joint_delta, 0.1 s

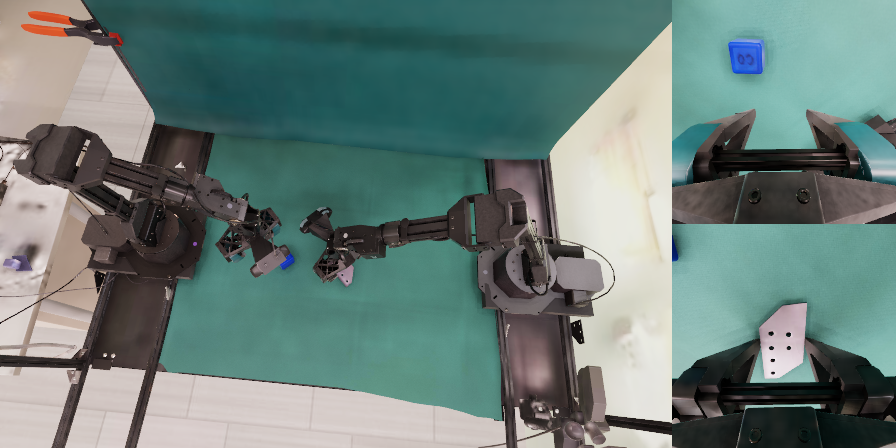R joints 0 32 1 0 57 45, -12 -4 12, 1 0 -100, 72 -70 1, 51. L joints -2 -12 43 -1 59 45, -7 214 100, 0 1 -100, -70 72 1, 60. Camera -301 -4 1026, 37 2 -93, 10 -99 2

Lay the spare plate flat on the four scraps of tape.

R506505496499499498510 L500500500500500500501
